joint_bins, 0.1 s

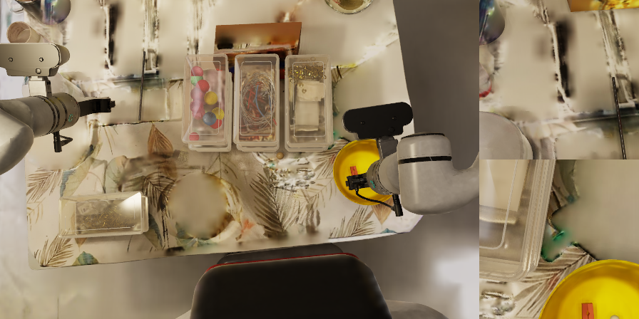R joints 48 77 -151 -118 -123 -75 263, 220 -187 39, 7 0 -100, 5 -100 0, 23. L joints -34 -68 121 92 117 65 148, 419 295 103, 37 -6 -93, -15 -99 0, 19. Camera 147 -17 866, 17 7 -98, -10 -99 -9

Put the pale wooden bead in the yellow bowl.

138 133 133 126 133 119 142 95 128 128 128 128 128 128 128 78
